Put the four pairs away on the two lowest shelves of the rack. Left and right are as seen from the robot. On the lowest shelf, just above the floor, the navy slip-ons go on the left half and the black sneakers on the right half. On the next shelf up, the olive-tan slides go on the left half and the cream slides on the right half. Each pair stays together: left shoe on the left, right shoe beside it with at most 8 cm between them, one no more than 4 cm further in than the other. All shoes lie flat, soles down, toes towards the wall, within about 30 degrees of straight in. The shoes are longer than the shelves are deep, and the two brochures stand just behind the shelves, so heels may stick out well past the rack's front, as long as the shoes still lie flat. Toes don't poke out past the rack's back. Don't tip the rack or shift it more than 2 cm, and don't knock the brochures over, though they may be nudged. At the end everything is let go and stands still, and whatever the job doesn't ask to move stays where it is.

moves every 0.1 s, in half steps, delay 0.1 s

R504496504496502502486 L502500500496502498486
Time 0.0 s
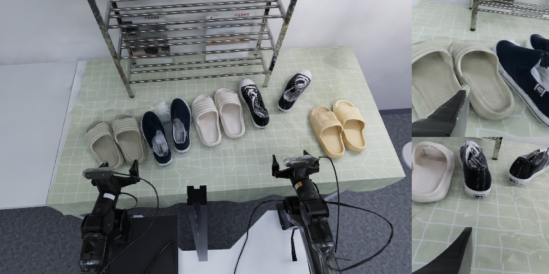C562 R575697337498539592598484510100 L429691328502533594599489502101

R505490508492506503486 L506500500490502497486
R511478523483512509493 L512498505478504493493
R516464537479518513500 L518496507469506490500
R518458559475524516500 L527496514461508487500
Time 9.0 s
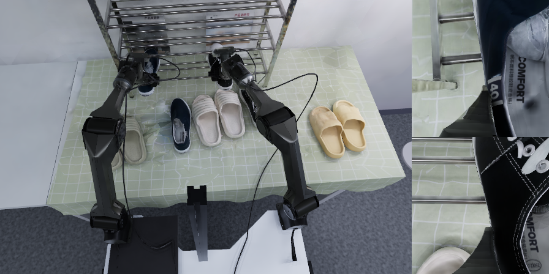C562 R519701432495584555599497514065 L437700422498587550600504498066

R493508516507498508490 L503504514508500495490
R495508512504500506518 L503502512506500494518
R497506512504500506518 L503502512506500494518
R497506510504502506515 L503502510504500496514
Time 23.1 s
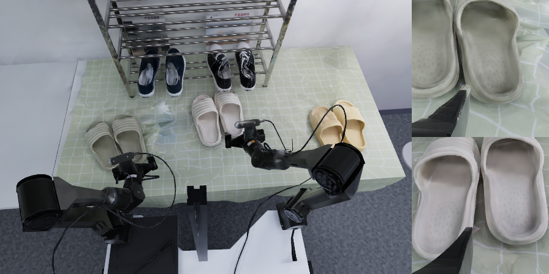C562 R534709367480562576598506521100 L436709338482559579595489530100

hold
hold
hold
hold
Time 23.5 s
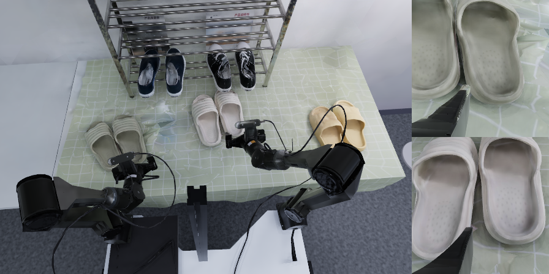C562 R534709367481562576598505521100 L436709338482558579595490529100

hold
R497510508 L498510506496496502500
R495522516498502498500 L493518512494494504500
R490548537494504494500 L486542527486488507500
R484566559493506492500 L485562541482486507500
R483556571496504496500 L486562555484490503500
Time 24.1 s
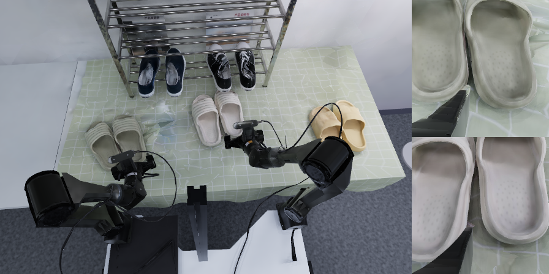C562 R534715369484565574598501520100 L433713340475561575594496535100

R483542573 L486556563488494499500
R484524561 L488540555494498498500
R487514549502500502500 L493530546
R490504529 L498518526
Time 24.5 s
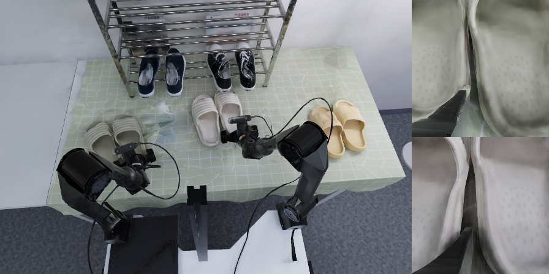C562 R532724380486567573598499519100 L429721349470565570592501538100

R495500518 L501510514
R495498510502500502460 L504508506498498498460
R497498508502500502460 L502508504496498498460
R497496508502502502460 L504506504498498498460
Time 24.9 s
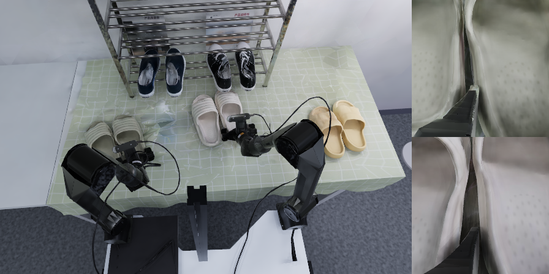C562 R531724381487566573598499519089 L429722350470565570593501538084

R496496506500500502460 L504506502498498498460
R496496506500500502460 L502506502498498498460
R498496504 L500504500498498498460
R507492490 L506496500498506496490
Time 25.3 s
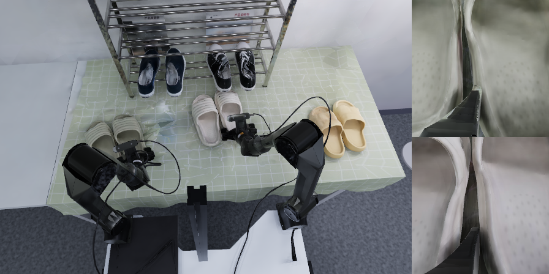C562 R531724382487566574598499519088 L429722351470565570592501538081

R516488475498498500490 L510488501498512496490
R540472442498494498490 L522468501501528492490
R559456418498492498490 L534450502503542490490
R569436418500492500490 L542436503506550492490
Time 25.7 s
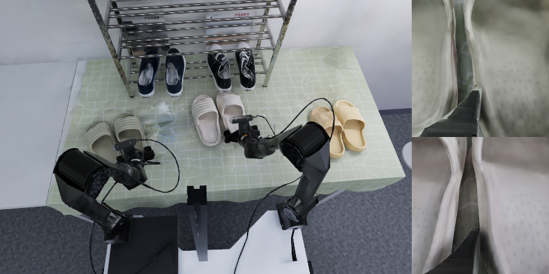C562 R535722376486567573598499520088 L431720351479567571595496532081

R573426426504492504490 L548428503508554495490
R553432453506492504490 L540436503508544499490
R534446472508492503490 L530448502508532501490
R515468485504492500490 L518464507508518501490
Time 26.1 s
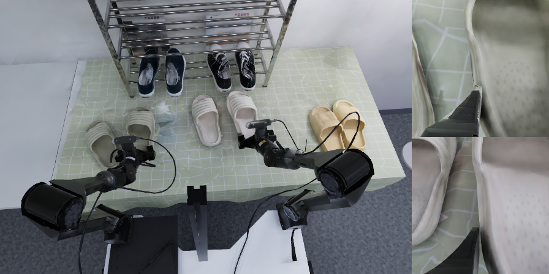C562 R546711366482566573597502522088 L438711351501567574599491507081

R507484490502494498490 L507472510510508501490
R503494492 L501476510510504501490
R502498494 L499478512510500501490
R502496496 L499478512510500501490
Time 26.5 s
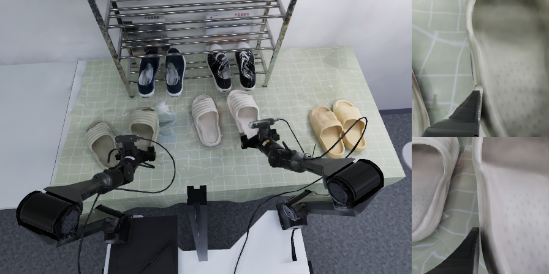C562 R547708365480565573597502525088 L440710350505567574600491501080

R502496496 L499478510510500501490
R502498496 L499480510508500501490
L497486508506500500490
L498492506
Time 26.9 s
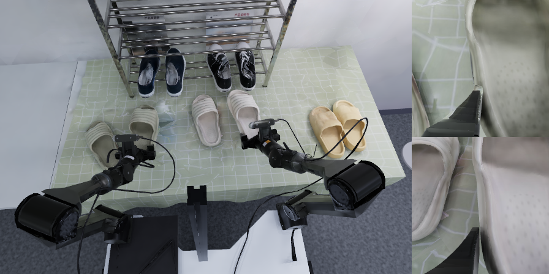C562 R547708365480565573597502525088 L440708351506565575600491500080

L498496504
hold
hold
hold
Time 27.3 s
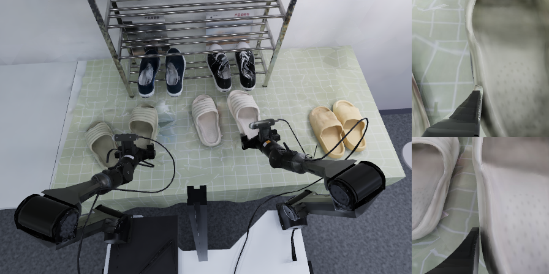C562 R547708365480565574597502525088 L440708352505565576600491500080

hold
R504486498502498502490 L514484501502508498490
R508472495 L526468504504516498490
R512434499502494504490 L543432517504528500490
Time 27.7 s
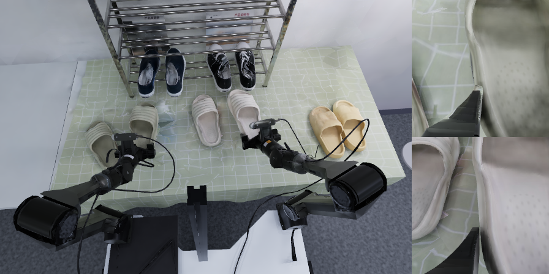C562 R547706364479564574597502526088 L440706352507563577600491498080

R514404503502490504490 L554406526502536504490
R510380525504492504490 L555388546499534508490
R505372544504494502490 L548384557497528510490
R502380566502500500490 L542390571495514510490
